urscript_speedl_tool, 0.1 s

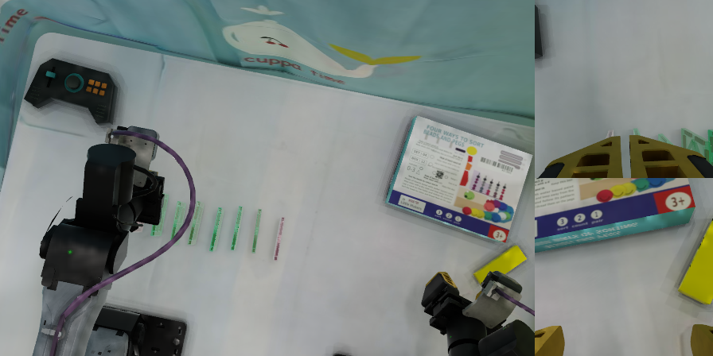R 322 990 -94, 20 76 62, 88 13 -45, 62. L -184 915 83, 9 88 46, 98 0 -19, 0. Camera 1087, 1 100 9, 100 -1 0

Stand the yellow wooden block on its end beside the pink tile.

speedl(in_tool([0.007, 0.054, 0.054, -0.57, -0.06, 0.43]), a=5) # right
rq_move(90) # right
speedl(in_tool([0.000, 0.000, 0.000, 0.00, 0.00, 0.00]), a=5) # left
rq_move(255) # left
